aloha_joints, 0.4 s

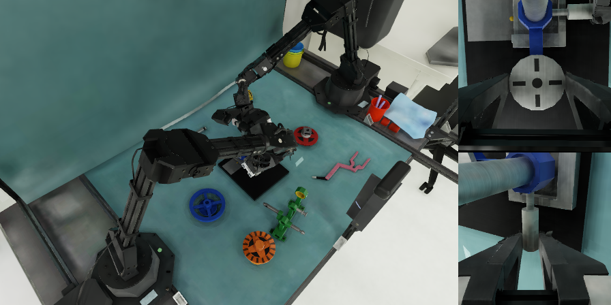R joints -22 24 12 35 62 -37, 60 -50 40, -48 15 -86, 87 -4 -49, 11. L joints -11 27 1 27 68 -109, -7 13 57, 42 -4 -91, -8 -100 0, 48. Camera -332 450 824, 43 -42 -80, -69 -72 0
[-0.199, 0.470, 0.014, 0.468, 1.179, -1.900, 0.72, -0.389, 0.425, 0.212, 0.607, 1.077, -0.643, 0.17]

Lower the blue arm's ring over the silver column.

[-0.199, 0.470, 0.014, 0.469, 1.178, -1.900, 0.49, -0.380, 0.456, 0.161, 0.603, 1.088, -0.624, 0.00]
